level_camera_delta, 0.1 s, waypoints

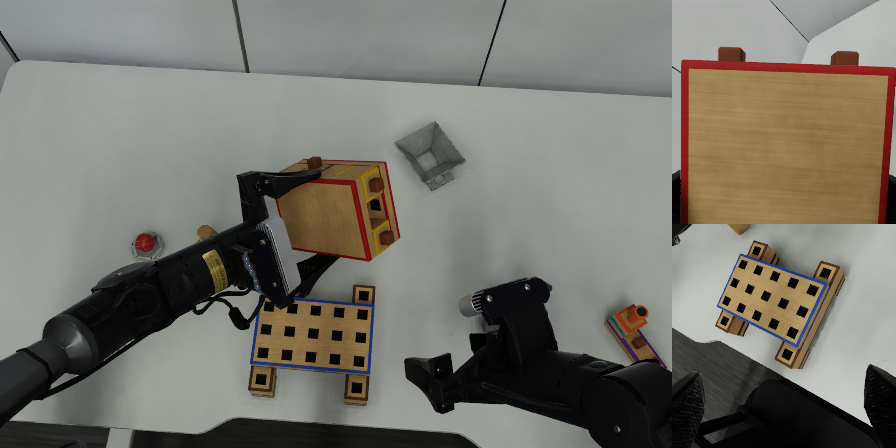R 117 696 153, -52 78 34, 84 40 36, 84. L -20 696 314, 79 29 53, 21 70 -68, 95. Camera 943, 0 92 40, 100 0 0

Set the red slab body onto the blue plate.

R500501500499501500499 L516516483502510503459
